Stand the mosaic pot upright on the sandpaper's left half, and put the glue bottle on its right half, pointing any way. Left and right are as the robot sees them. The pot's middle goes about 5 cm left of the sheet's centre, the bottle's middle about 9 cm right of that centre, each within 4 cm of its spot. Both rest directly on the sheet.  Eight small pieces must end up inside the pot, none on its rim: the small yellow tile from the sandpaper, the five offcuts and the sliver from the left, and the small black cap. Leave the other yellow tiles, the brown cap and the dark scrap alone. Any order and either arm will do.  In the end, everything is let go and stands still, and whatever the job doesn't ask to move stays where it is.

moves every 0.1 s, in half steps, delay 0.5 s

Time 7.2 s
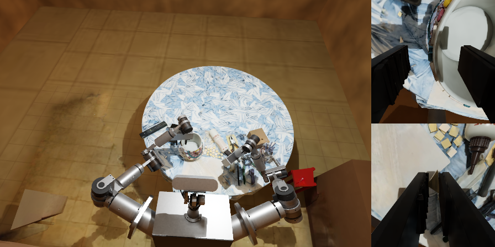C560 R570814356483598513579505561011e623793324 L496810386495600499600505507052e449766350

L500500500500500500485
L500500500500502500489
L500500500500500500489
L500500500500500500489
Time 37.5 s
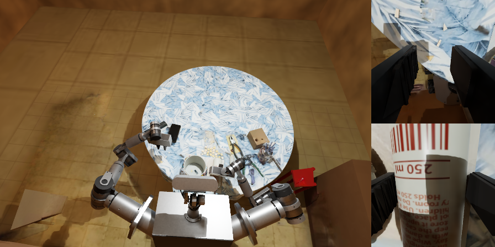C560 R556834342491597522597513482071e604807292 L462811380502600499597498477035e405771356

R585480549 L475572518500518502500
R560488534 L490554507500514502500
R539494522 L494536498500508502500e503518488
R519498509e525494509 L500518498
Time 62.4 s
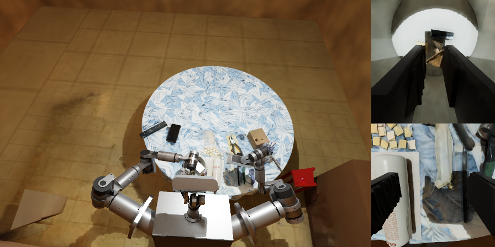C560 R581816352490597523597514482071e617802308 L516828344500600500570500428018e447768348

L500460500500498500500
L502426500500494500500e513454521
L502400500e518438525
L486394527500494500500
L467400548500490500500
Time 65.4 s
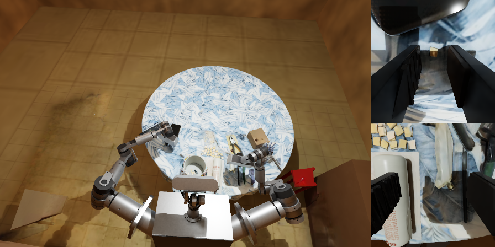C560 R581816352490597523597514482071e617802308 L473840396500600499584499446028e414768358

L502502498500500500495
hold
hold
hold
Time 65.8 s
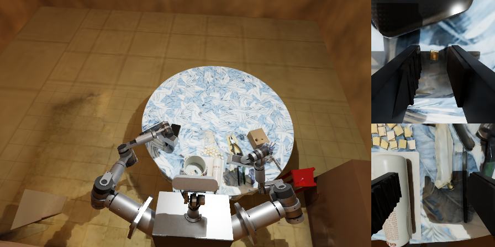C560 R581816352490597523597514482071e617802308 L472842397499600500585501447011e414769358

L500480498500500500506
L502460498
L515434483
L528412468
L547410451
L558414436
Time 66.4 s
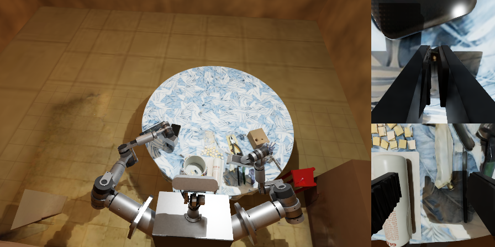C560 R581816352490597523597514482071e617802308 L473841396499600499584501446007e415768358

L564416428
L566414428
L569424424e570488494
L573434419e577490485
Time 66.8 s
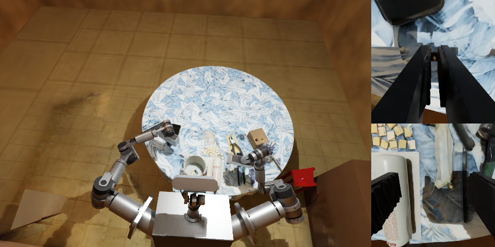C560 R581816352490597523597514482071e617802308 L478825390499600499585501447007e418764360

L579456409
L582470405500502496500
L582494403
L578512405
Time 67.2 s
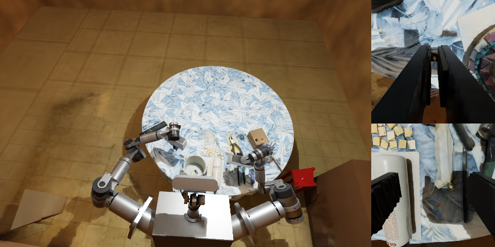C560 R581816352490597523597514482071e617802308 L491807374499600499584501447007e429760360

L556558430
L535598454
L513606477
L502600492e479532491
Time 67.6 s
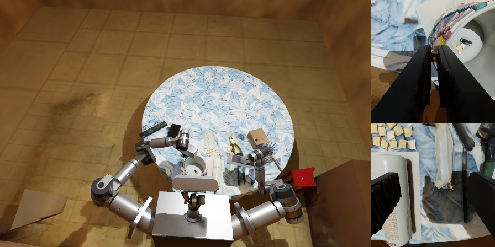C560 R581816352490597523597514482071e617802308 L508801354500600499584499446007e444760355

L496572498e482514501
L492544502
L498520502
L500506500
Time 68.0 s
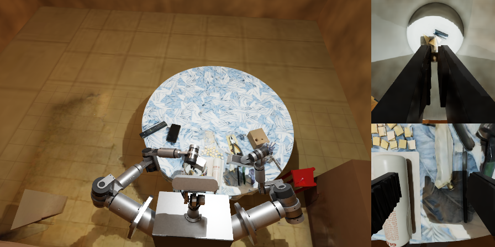C560 R581816352490597523597514482071e617802308 L517819343501600499584498446007e450766349

hold
hold
L500500500500500500514
L500500500500500500509
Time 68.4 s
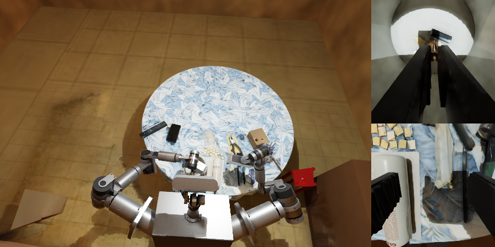C560 R581816352490597523597514482071e617802308 L517828343500600499584499446007e448769348

L500480500500504500500
L500458500500508500500
L502424504502516500500e510448527
L502400502500522500500e514432531
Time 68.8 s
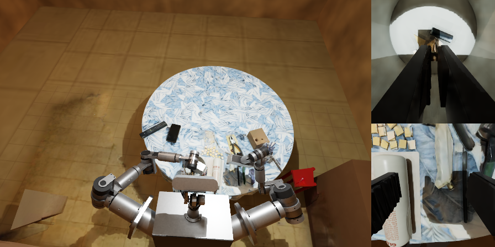C560 R581816352490597523597514482071e617802308 L517828343500600499584499446016e448769348

L477394519502528500513
L454400531502532498513
L423440547500530498500
L399478558500526500500
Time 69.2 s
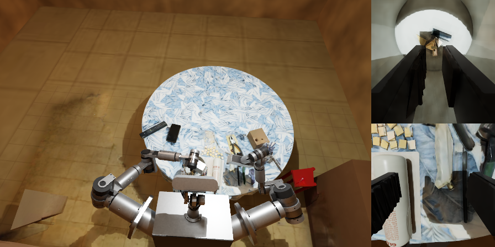C560 R581816352490597523597514482071e617802308 L517820343500600499581499441017e448764350

L392510561500526500500
L394526561500528500500
L415566547500528500500
L438598536500530500500e421558483
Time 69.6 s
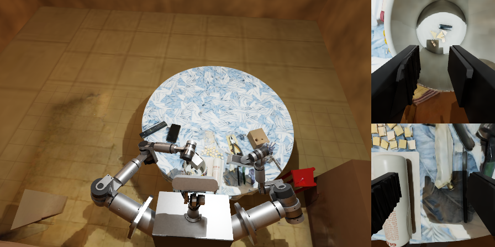C560 R581816352490597523597514482071e617802308 L504800351501600500563499422030e439756358

L459614519500528502500e446562471
L478618507500524502500
L486604501500514502500
L490590499498506502500
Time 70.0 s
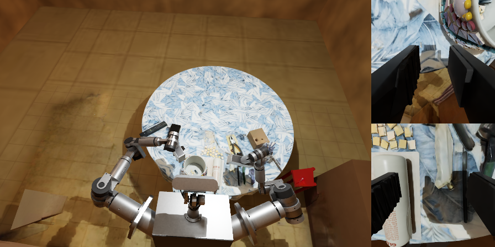C560 R581816352490597523597514482071e617802308 L486807362501600500547499412030e423760361

L494562498
L496542498
L498522500
L498506500
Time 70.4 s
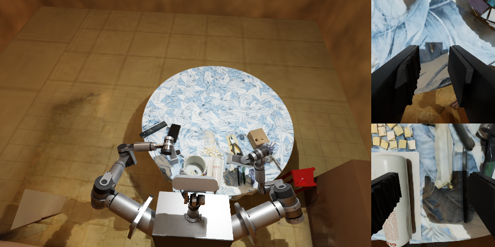C560 R581816352490597523597514482071e617802308 L481832364501600500530500405030e413770356

hold
hold
L502506500500508500500
L502514498500514500500
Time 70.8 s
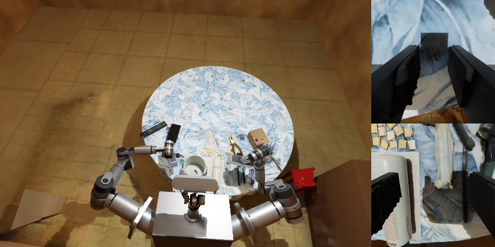C560 R581816352490597523597514482071e617802308 L481839364500600499529499404030e411773354

L500512498500508500500
L498508500
L498504500500500500476
L500500500500500500476
L500500500500500500495
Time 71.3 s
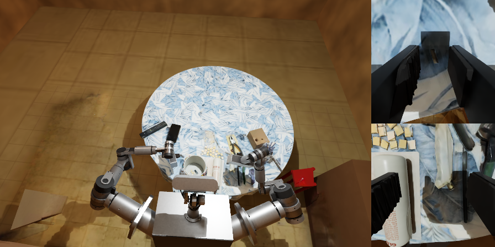C560 R581816352490597523597514482071e617802308 L481841364500600499524499403030e411774354

hold
hold
hold
L500480500
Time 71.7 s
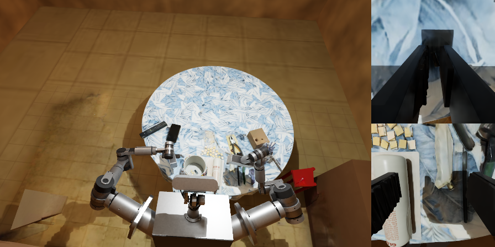C560 R581816352490597523597514482071e617802308 L481842364500600500523500403005e411774354

L500460500
L504428500
L504402500
L510384501
L512376499
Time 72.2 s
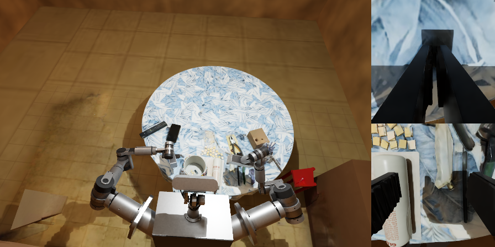C560 R581816352490597523597514482071e617802308 L480841364500600499523499403004e411773355

L537384486e561460518
L561396474e585462509
L590434456
L605468447
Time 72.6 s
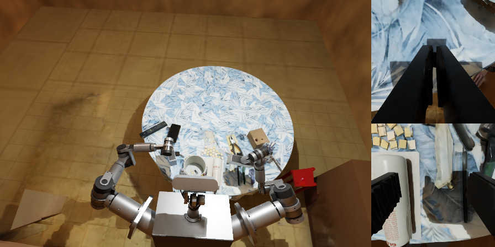C560 R581816352490597523597514482071e617802308 L481822364499600499523499403004e415767358

L609496441
L609512441
L578558457
L547598475
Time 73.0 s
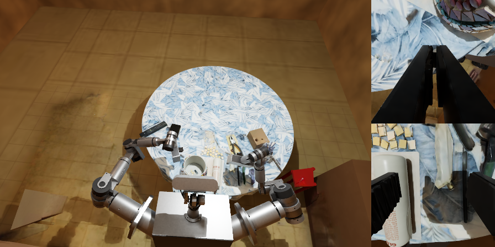C560 R581816352490597523597514482071e617802308 L492801359500600500524500403004e429759360

L517606489
L502598494
L496570498
L496544498
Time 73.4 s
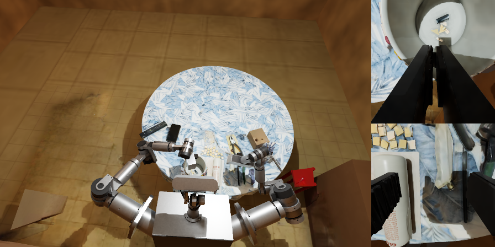C560 R581816352490597523597514482071e617802308 L514809346501600499523499403004e446759354

L500520500
L500506500
hold
hold
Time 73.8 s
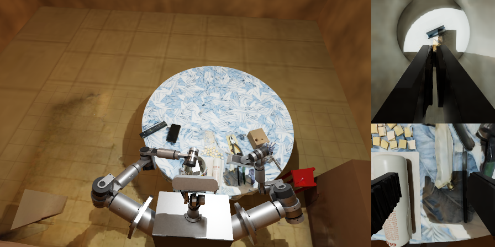C560 R581816352490597523597514482071e617802308 L515826345500600499523499403004e447765351

L500498502500502500509
L500498500500500500509
L500480500
L500460500
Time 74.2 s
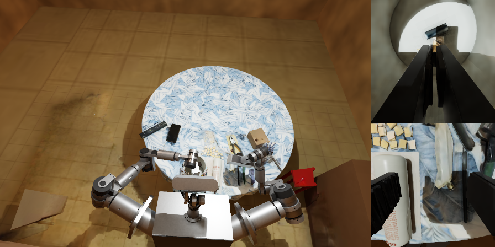C560 R581816352490597523597514482071e617802308 L515828345500600499523499403004e446767350

L502428502
L502404502e515442523
L483394511502502498538e498440532
L459394521502502500538
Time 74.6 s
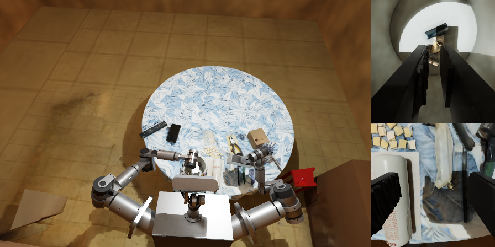C560 R581816352490597523597514482071e617802308 L515827345500600499523499403012e447765351

L426432537500500500513
L401466548
L387488553
L389492553
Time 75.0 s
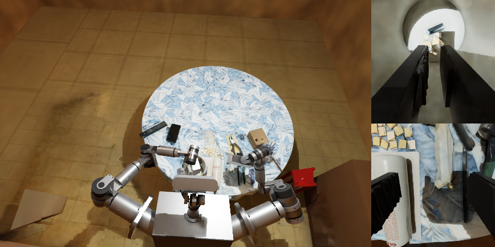C560 R581816352490597523597514482071e617802308 L514809346500600499522499402037e446758355

L401494546
L412494539e424520503
L438496528e450518497
L463500516
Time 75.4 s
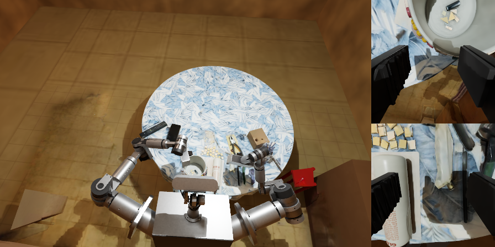C560 R581816352490597523597514482071e617802308 L492799357500600500523500403051e431755361

L482500507
L494500502
hold
hold
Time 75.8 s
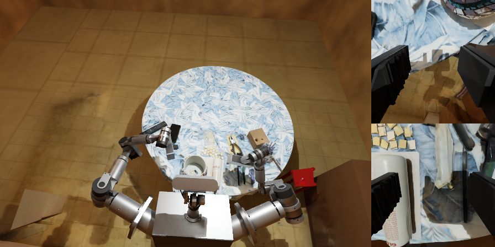C560 R581816352490597523597514482071e617802308 L476798364499600499523499403051e417758363

hold
hold
hold
hold
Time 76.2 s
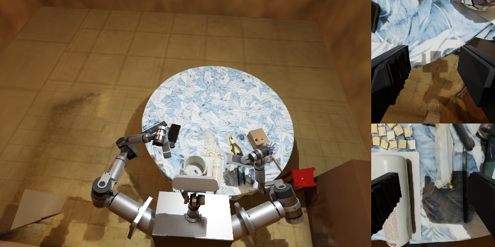C560 R581816352490597523597514482071e617802308 L474798364499600499523499403051e415758363

hold
hold
hold
hold
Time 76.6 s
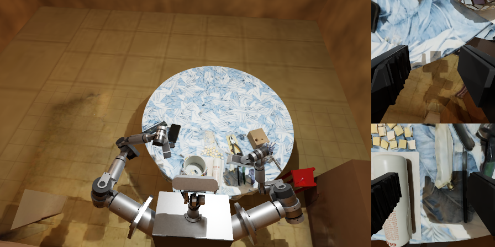C560 R581816352490597523597514482071e617802308 L474798364499600499523499403051e415759363

hold
hold
hold
hold
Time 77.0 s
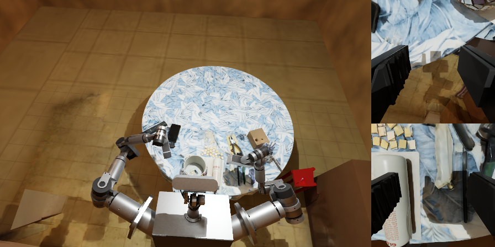C560 R581816352490597523597514482071e617802308 L474798364499600499523499403051e415759363

done
